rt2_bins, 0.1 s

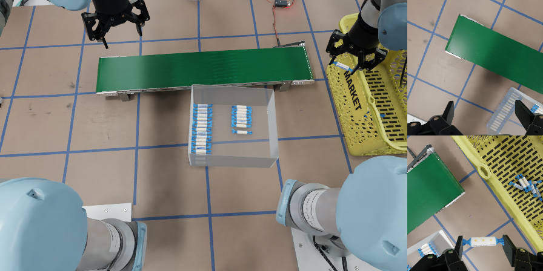R 422 -397 255, 0 1 -100, -58 -81 0, 61. L 477 199 342, -1 5 -100, 43 -90 -5, 89. Camera -38 20 897, 39 -2 -92, -6 -100 -1

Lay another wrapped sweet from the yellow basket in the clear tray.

0 124 144 123 128 128 136 194 128 128 128 128 128 128 0
